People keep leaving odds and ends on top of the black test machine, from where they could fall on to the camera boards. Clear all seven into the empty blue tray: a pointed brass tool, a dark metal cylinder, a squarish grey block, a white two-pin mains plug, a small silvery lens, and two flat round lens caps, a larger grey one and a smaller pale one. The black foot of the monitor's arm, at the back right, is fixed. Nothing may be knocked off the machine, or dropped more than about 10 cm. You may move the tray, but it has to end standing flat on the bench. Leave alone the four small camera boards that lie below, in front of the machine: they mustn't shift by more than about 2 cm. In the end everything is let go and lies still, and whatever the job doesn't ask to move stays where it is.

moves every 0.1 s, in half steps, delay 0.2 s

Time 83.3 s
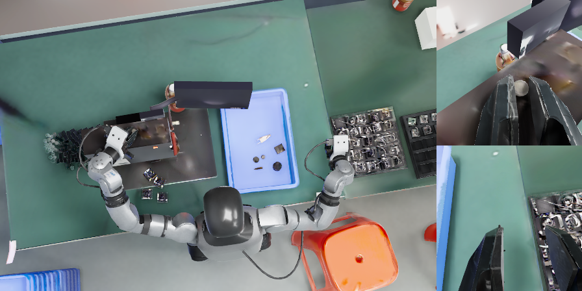C579 R594970344495565576600500506035e579953274 L430909340548546574585497447012e426910272

L619480465491520520490
L649496470485528527490
L670516485483534529490
L670528495483534529490
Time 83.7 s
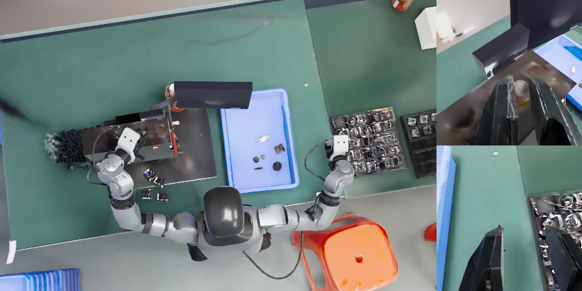C579 R594970344495565576600500506035e579953274 L443903336548551571583501444012e429905274

L663544508484532525490
L655552514484532523490
L648558517487530520490
L645560522490526516490
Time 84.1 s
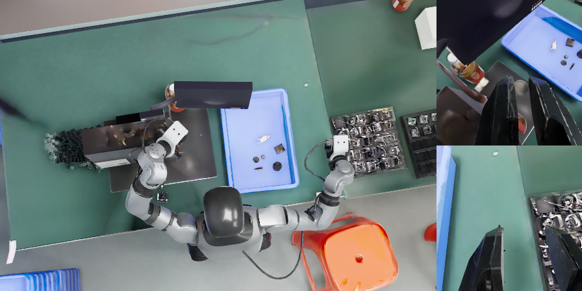C579 R594970344495565576600500506035e579953274 L472912337548571552570506428012e437900284

L639568521490520514490
L637570522493518513490
L629576520496512509490
L624580523496506507490
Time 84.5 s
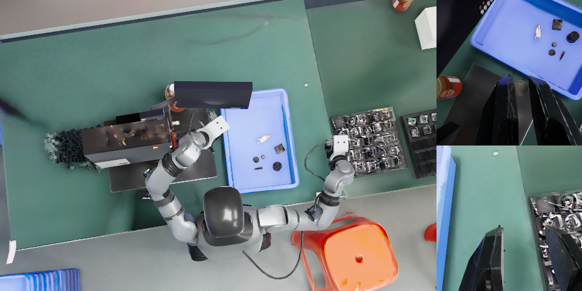C579 R594970344495565576600500506035e579953274 L497929341542584535556507417012e453902300

L614592523497500505490
L605596525499494504490
L583610522500486498490
L572618517501484494490
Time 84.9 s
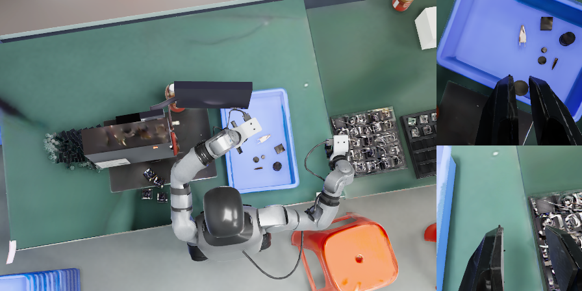C579 R594970344495565576600500506035e579953274 L519949342535590526549506413012e471910308

L550622508503482486490
L540618497506484483490
L514602493509484478490e460628505
L507580489514488477490e451620490
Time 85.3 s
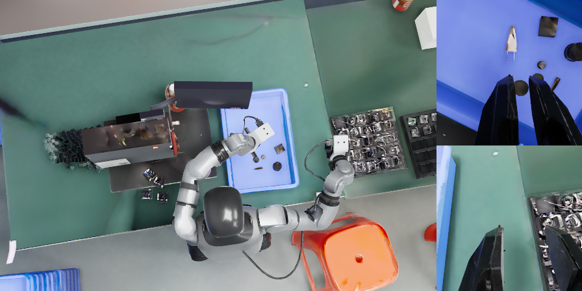C579 R594970344495565576600500506035e579953274 L529976342533591525556502417012e478928311

L506560508519492480490
L519542523523496483490
L525532526517500488490
L525526524513502491490
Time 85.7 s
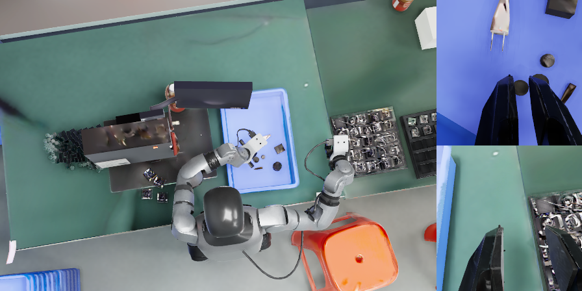C579 R594970344495565576600500506035e579953274 L528997338539588529562498422012e472948310

L523512524510500494490
L517506523508500494490
L514494518508500494490
L511490515507500496490
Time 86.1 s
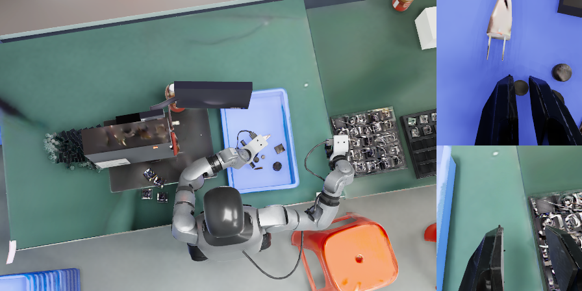C579 R594970344495565576600500506035e579953274 L530999340541585532562500422012e473952308

L508490510505500497514
L506490508502500499513
L505490505502500499510
L508490502
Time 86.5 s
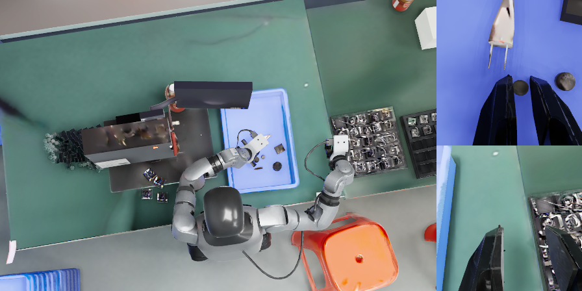C579 R594970344495565576600500506035e579953274 L531999342542584534563500422018e474952308

L507490504
L505490503
L505490503
L505492503
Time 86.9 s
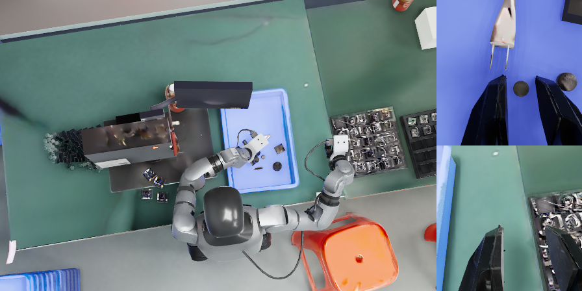C579 R594970344495565576600500506035e579953274 L531999342542584534562501422024e474952308

L503494503
L503494503
L503496503
hold
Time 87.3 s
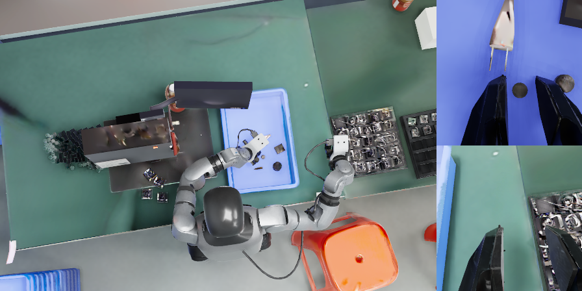C579 R594970344495565576600500506035e579953274 L531999342542584534562500422024e474951308

hold
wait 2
L496488499
L495476497500500502500
L493450488497502503500
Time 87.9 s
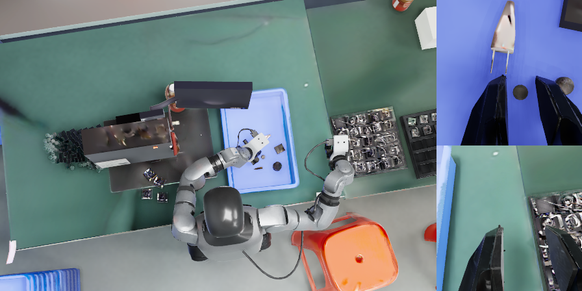C579 R594970344495565576600500506035e579953274 L531999342543584534562500422024e474951308

L485432486494500507500
L480414479495502503511
L477406474496502499511
L475406474501502494536
